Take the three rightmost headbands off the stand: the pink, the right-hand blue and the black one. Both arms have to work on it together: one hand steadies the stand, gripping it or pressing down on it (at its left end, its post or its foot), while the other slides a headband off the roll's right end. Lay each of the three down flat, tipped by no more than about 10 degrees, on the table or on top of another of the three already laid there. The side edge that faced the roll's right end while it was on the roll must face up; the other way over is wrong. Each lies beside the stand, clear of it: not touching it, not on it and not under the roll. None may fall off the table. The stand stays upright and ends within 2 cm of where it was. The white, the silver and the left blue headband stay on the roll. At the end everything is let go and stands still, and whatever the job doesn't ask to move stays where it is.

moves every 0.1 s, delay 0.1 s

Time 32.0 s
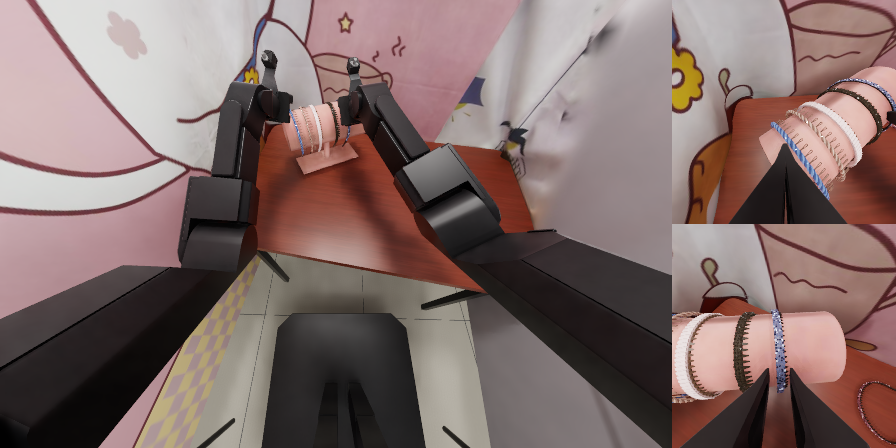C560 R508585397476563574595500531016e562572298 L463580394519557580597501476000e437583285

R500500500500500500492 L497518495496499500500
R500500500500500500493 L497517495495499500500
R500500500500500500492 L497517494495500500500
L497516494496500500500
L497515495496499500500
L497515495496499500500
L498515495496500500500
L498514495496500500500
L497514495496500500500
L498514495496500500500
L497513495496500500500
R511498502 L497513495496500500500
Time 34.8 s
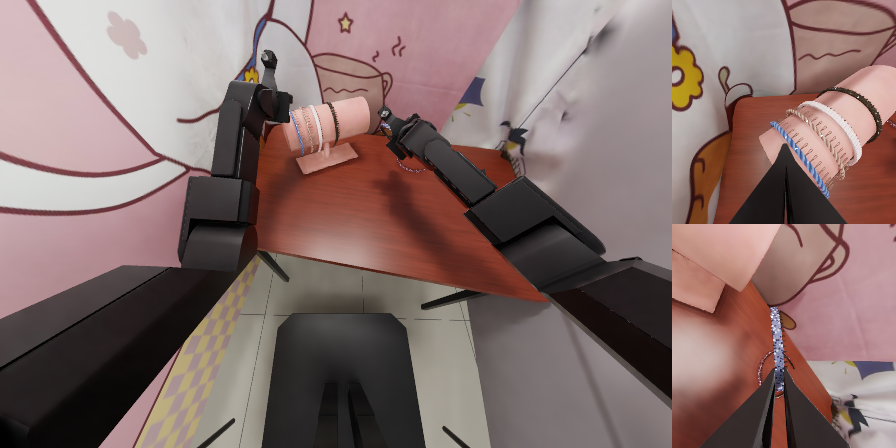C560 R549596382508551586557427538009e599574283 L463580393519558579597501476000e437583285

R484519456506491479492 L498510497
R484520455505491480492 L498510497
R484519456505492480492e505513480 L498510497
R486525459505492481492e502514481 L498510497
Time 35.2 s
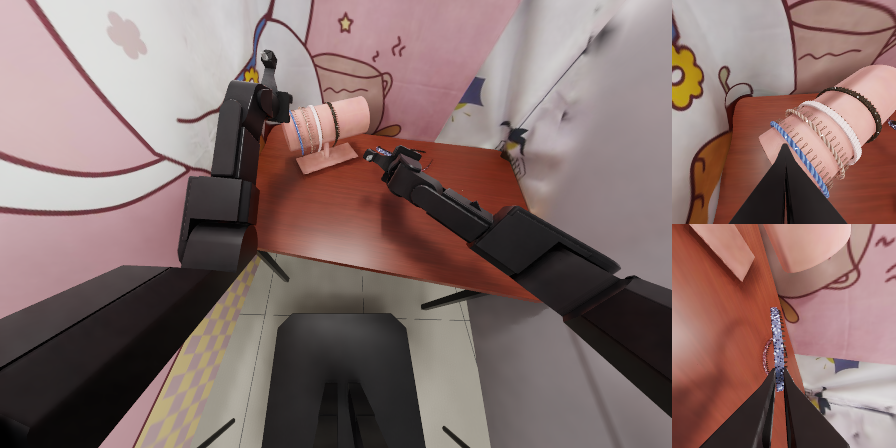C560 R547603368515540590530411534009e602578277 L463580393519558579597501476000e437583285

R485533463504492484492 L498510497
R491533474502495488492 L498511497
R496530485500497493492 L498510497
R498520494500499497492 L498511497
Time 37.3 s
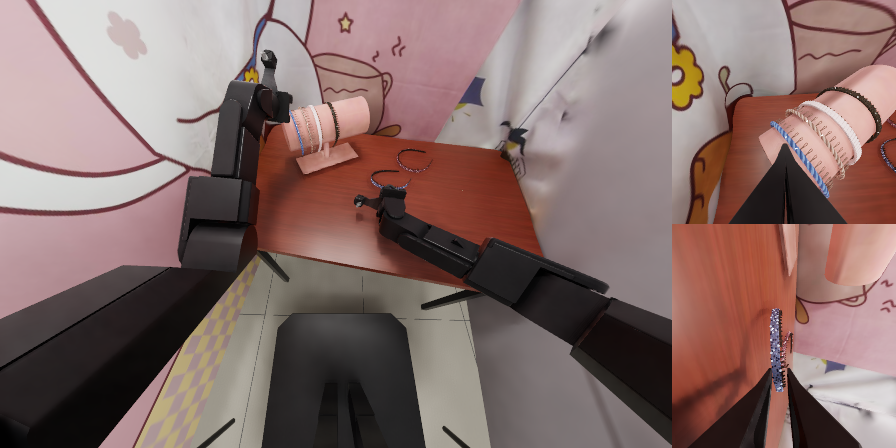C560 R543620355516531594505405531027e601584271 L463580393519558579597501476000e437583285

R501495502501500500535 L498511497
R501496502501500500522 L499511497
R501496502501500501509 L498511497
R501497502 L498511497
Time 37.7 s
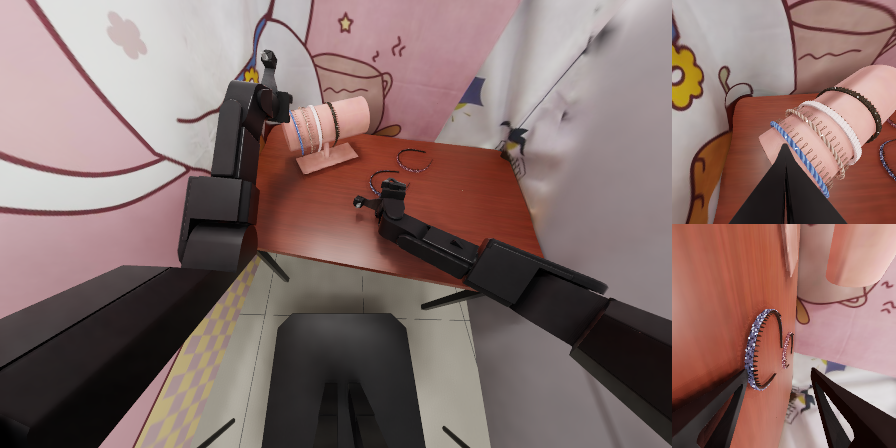C560 R543621355515531594505405531072e600584270 L463580393519558579597501476000e437583285

R501497501 L498511497
R501497501 L498511497
R499497490497500501500 L498511497
R498497480493500501500 L498511497
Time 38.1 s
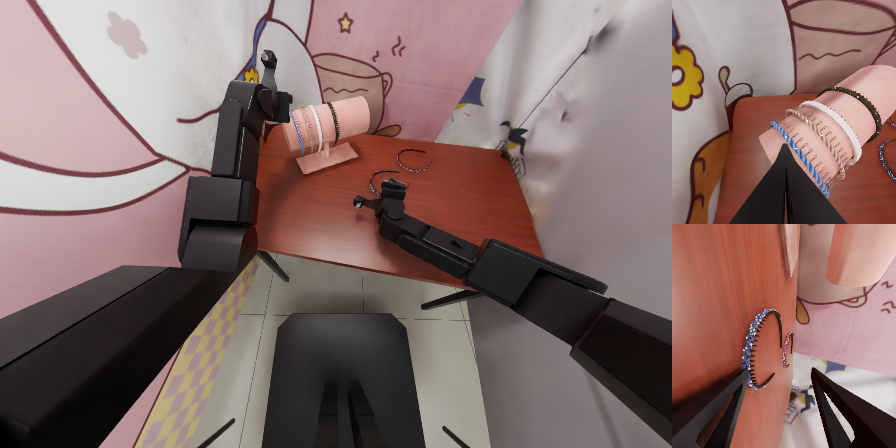C560 R543621354516532593505405532072e601584270 L463580393519558579597501476000e437583285

R493479474493500507492 L499511497
R496466471493502512492 L498511497
R491453485496503517485 L498511497
R485448499497504520490 L498511497
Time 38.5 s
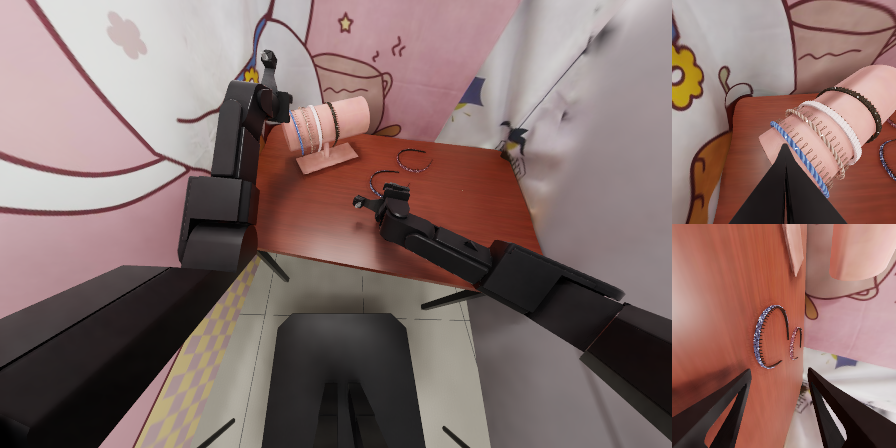C560 R541612345514547587520412544059e603583269 L463580393519558579597501476000e437583285

R479456515497505521492 L498511497
R471460529499506523500e472507517 L498511497
R467466532498506523495e463509519 L498511497
R472474531496507522500 L498511497
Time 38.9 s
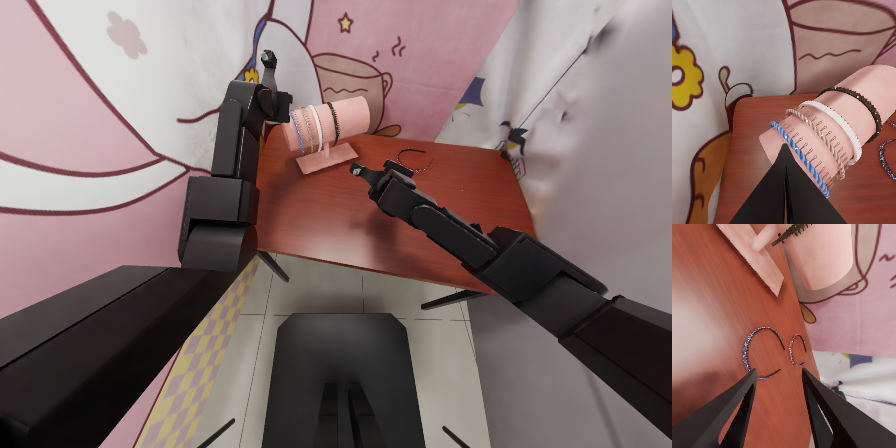C560 R530598351503555583549427547049e597584273 L463580393519558579597501476000e437583285

R479477532495508520500 L499511497
R477475533495508521500 L498511497
R475474533495508521494 L498511497
R474476532495507521494 L498511497
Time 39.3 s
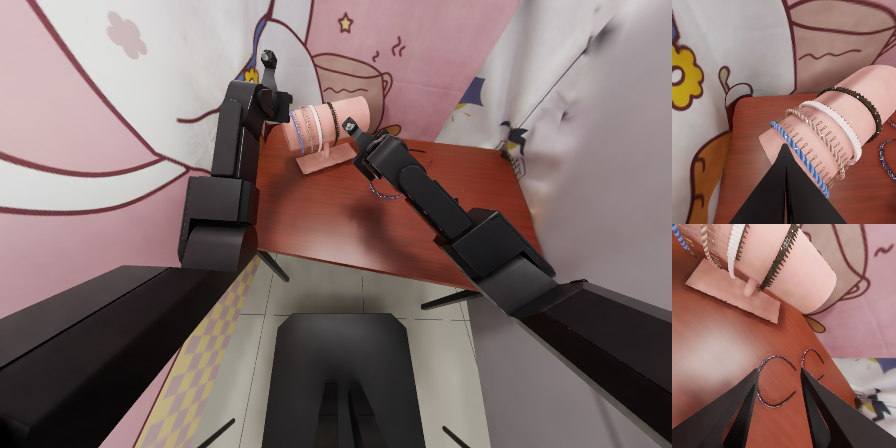C560 R522590362496561579571446545046e585586279 L463580393519558579597501476000e437583285

R475477531494507521494 L499511497
R476477531494507521500 L498511497
R474477533495507521495 L498511497
R473479533494507521500 L498511497
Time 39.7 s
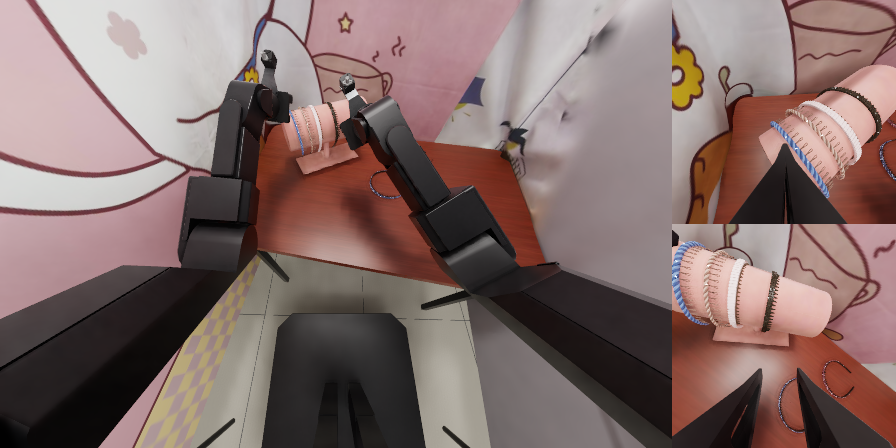C560 R511580373483564575588475541038e571583287 L463580393519558579597501476000e437583285

R475497530494505516500 L498511497
R479513528496504511500 L499511497
R488523520495503506500 L498511497
R492521513495502504500e495491507 L498511497
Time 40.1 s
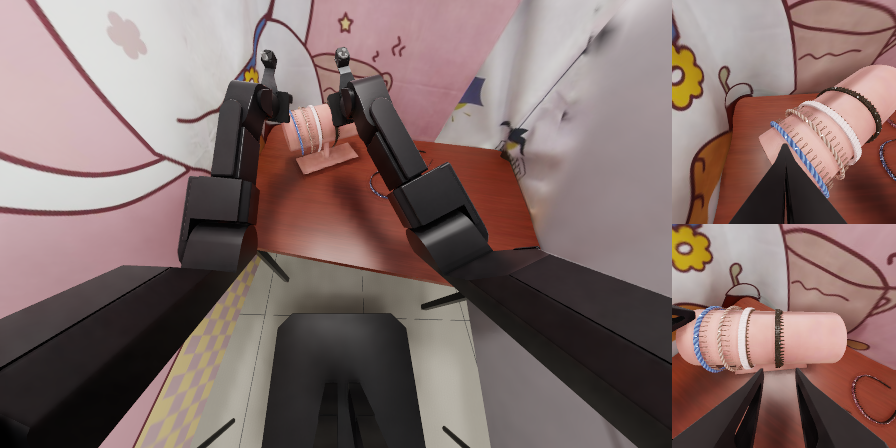C560 R502578385474562574593496536036e559579293 L463580393519558579597501476000e437583285

R496510507498501502500e500492506 L498511497
R500499504 L498511497
R501497503 L499511497
R501498502 L498511497
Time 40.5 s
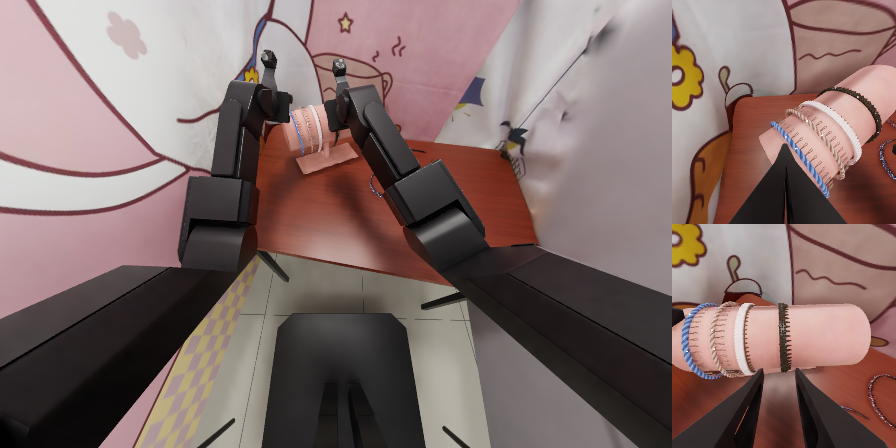C560 R500583387473564572594501535036e558578294 L463580393519558579597501476000e437583285

R501498502 L498510497
R501498502 L498510497
R501498501 L498510497
L498510497
L498510497
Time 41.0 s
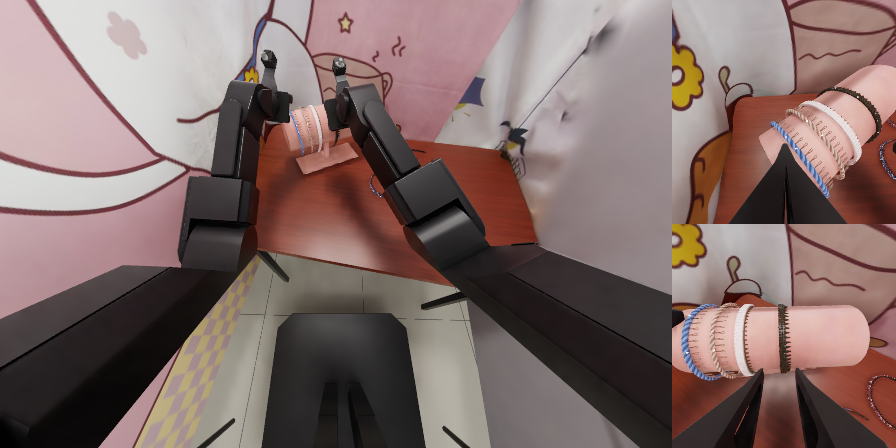C560 R500582387473564572594500535036e558577294 L463580393519558579597501476000e437583285

L499510497
R500501503 L499510497
R500503505 L498510497
R500504507 L498510497
R499504505 L498510497
R499504504e504492506 L498510497
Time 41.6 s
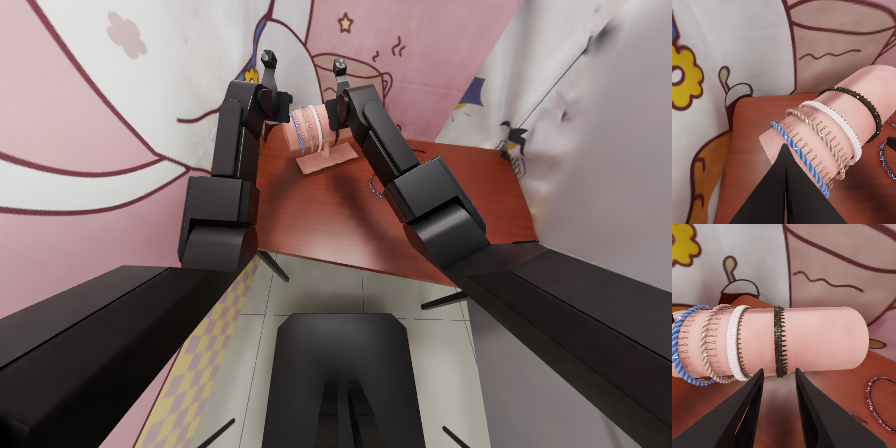C560 R500583390474563573594499534036e558576295 L463580393519558579597501476000e437583285

R498504504e505491506 L499509497
R501504506 L499509497
R505507507 L498509497
R503507504 L498509497
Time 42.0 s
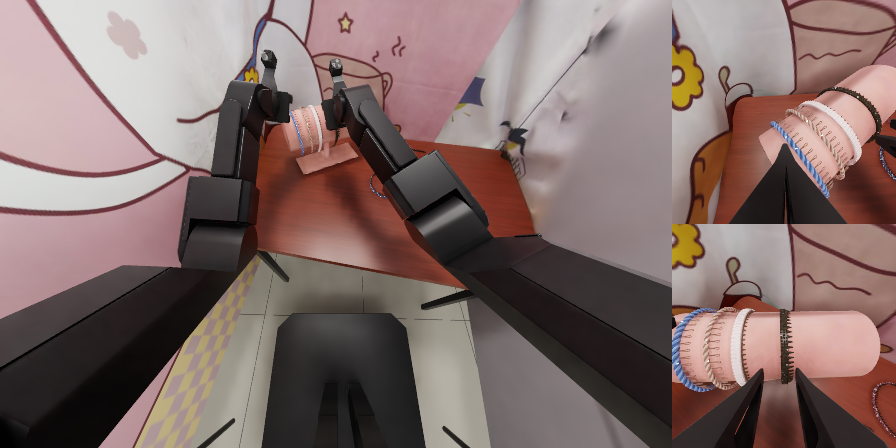C560 R498584391473563573594499535036e558574297 L463580393519558579597501476000e437583285

R502505503 L498509497
R500502503 L498508497
R499502503e504492505 L499508497
R498502502e504491506 L499508497
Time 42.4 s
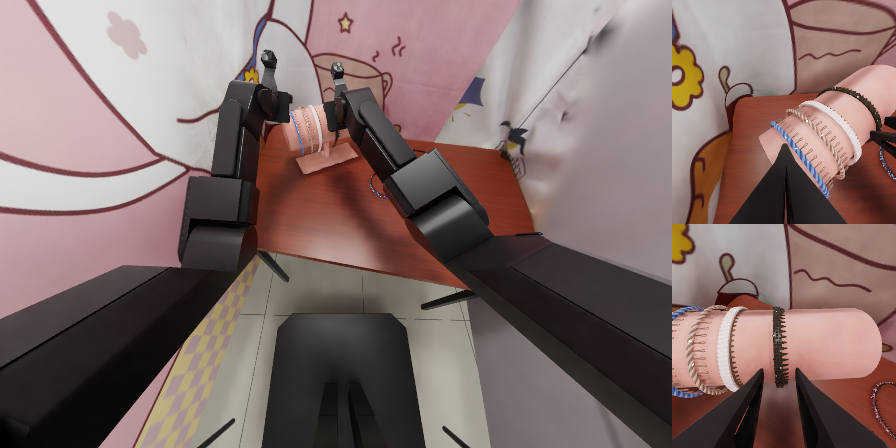C560 R498586392473563573594500535036e558573297 L463580393519558579597501476000e437583285

R503502503 L498508497
R505503503 L498508497
R500500500500500500500 L499507497
L499507497
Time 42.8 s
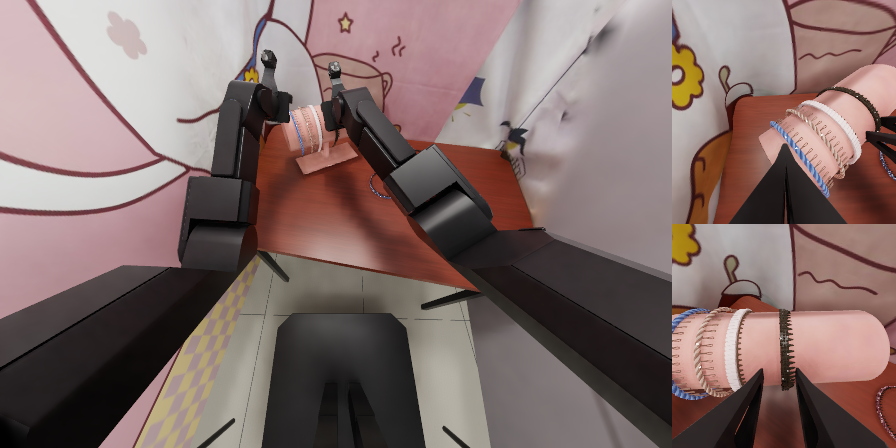C560 R497586393473563573593500536036e558571299 L463580393519559579597501476000e437583285

L498507497
L498507497
L499507497
R503500501500500500490 L499507497
R506500502500500500490 L498507497
R506500502500500500470 L499507497
R505499502500501500475 L499507497
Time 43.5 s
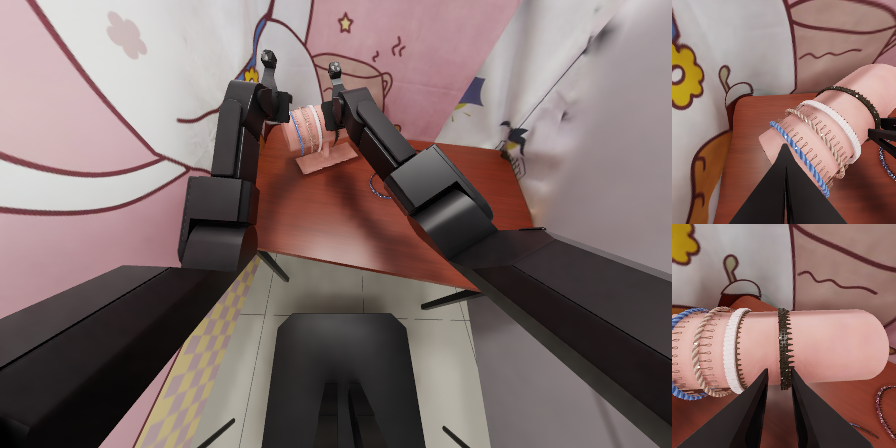C560 R498586393473563573594499535018e558571299 L463580393519559579597501476000e437583285

R502499501500500501490 L499507497
R501499501500500501493 L498507498
R502499501500500500493 L498507497
R502499501500500500493 L499507497
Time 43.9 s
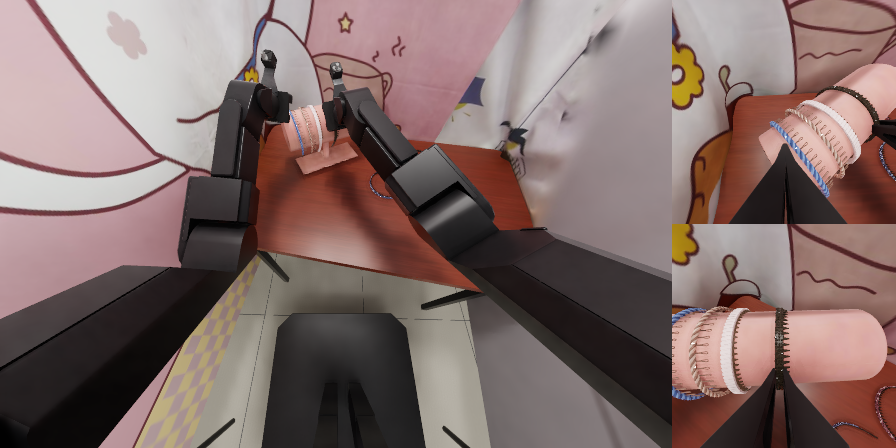C560 R498586393473563573593500536008e559571299 L463580393519559579597501476000e437583285

R502499501 L499507497
R502499501 L499507497
L498507498
L498507498
L499507497
L499507497
L499506497
L498506497
R510498502 L499506498
R521496505 L499506498
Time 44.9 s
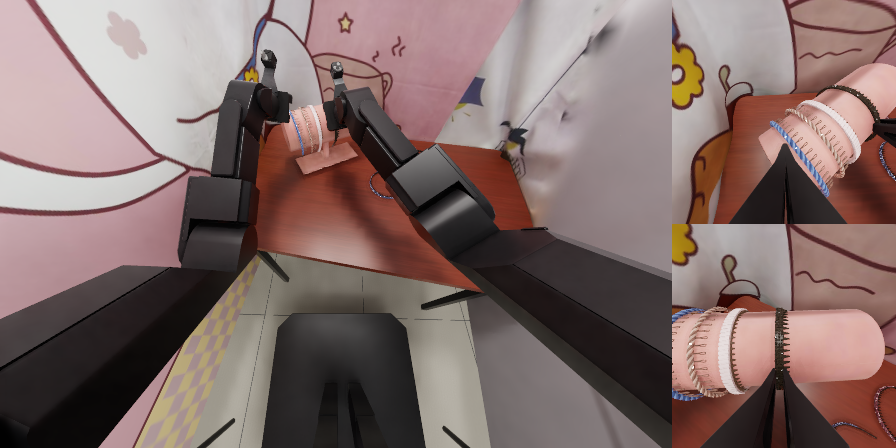C560 R498586393472563573593500536008e560571299 L463580393519559579597501476000e437583285

R538495512 L499507498
R547496515 L498507498
R554497518 L498507498
R557499519 L498507498
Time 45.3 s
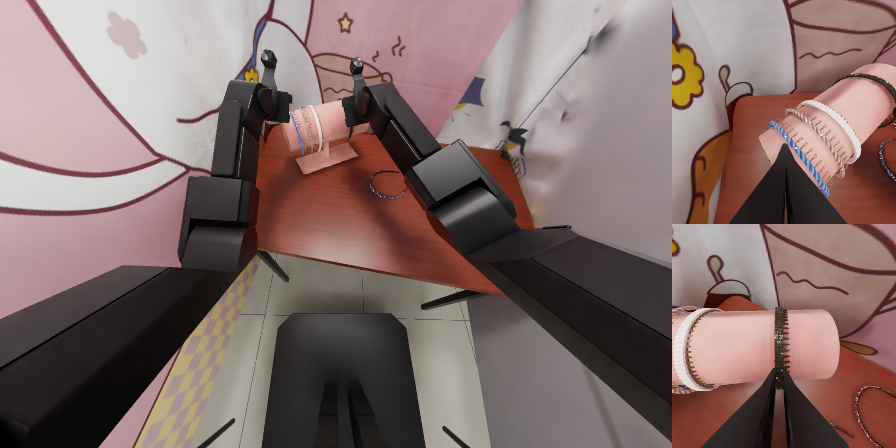C560 R515585399471562573593500537008e571569299 L463580393519559579597501476000e437583285

R558501513501501496493 L498507498
R558502506502500494493 L499507498
R542502484506496488493 L499506498
R528501465509493483493 L499506498
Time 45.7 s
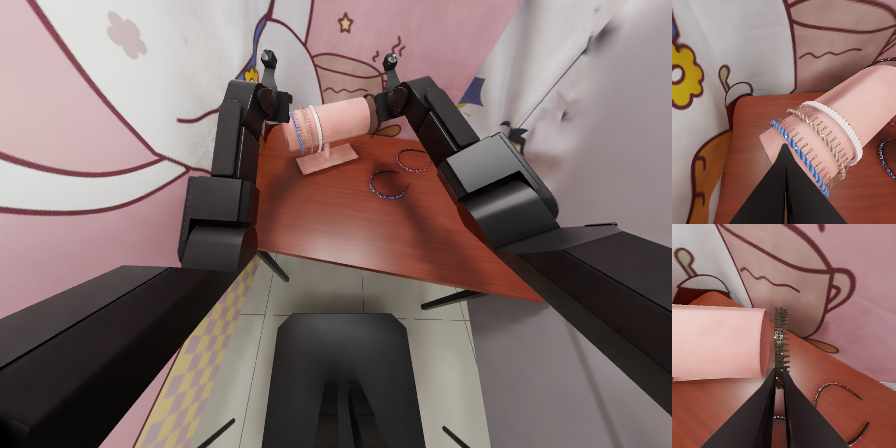C560 R536585402476562574593492537008e583567297 L463580393519559579597501476000e437583285

R510501451510488481493 L498506498
R504503450509487480493 L498506498
R508496452511488481493 L499506498
R511495453511488481493 L499506498
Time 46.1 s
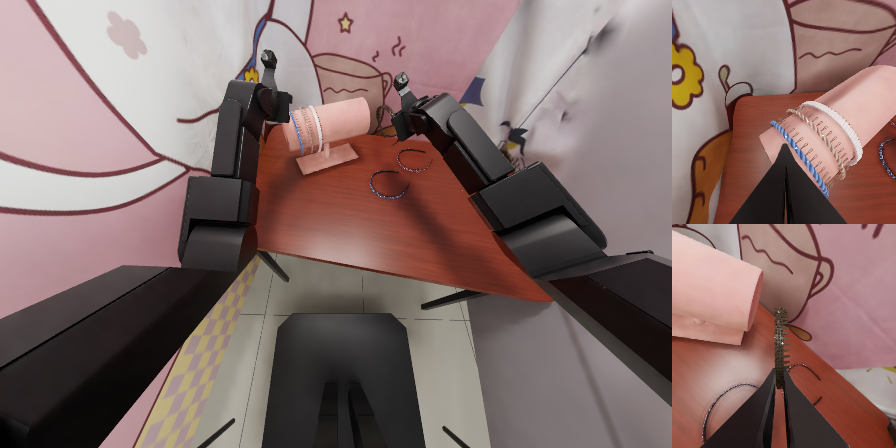C560 R546585387484558580582463544008e599571286 L463580393519559579597501476000e437583285

R498504453510488481493 L499506498
R485510455509488481493 L498505498
R460518459508488484493 L498505498
R445523463508488485493e482522494 L499505498
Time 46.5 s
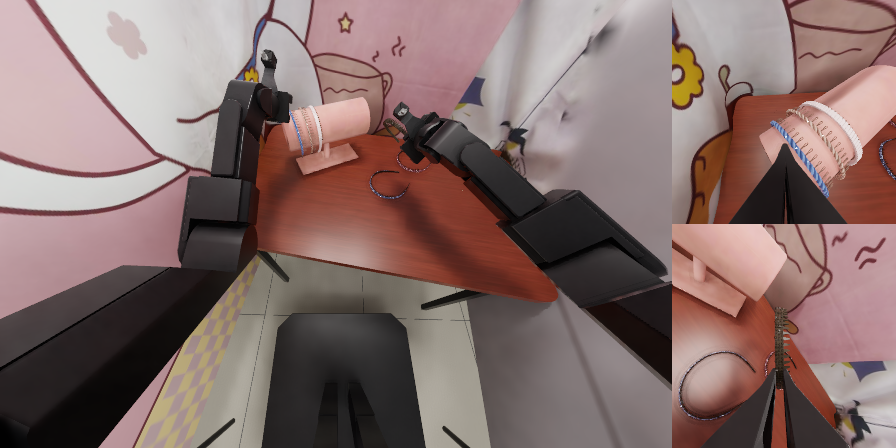C560 R549587372490550586560434545008e609572277 L463580393519559579597501476000e437583285

R439528465506488485493e474524497 L499505498
R433529464505488487493 L498505498
R435527464506489486493 L498505498
R440527465506489486493 L499505498
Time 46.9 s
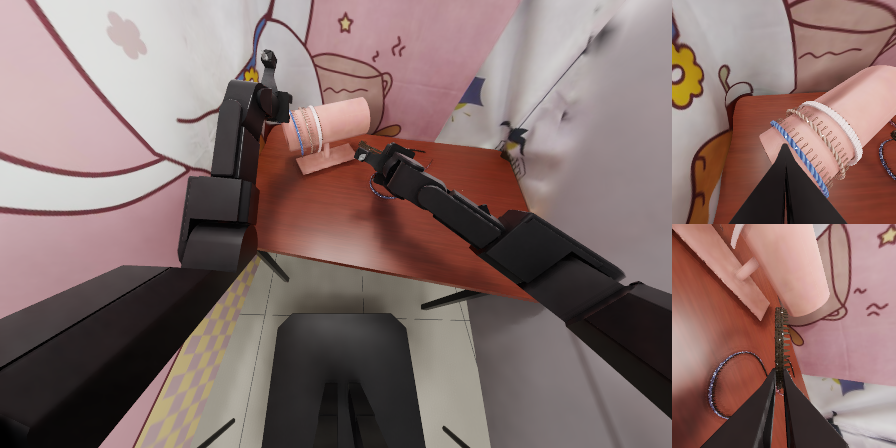C560 R531596361491541591535416542008e602579276 L463580393519559578597501476000e437583285

R439529465505489486493 L499505498
R442530466506490485493 L498505498
R452536472505490486493 L499505498
R463543476503491487493 L499505498
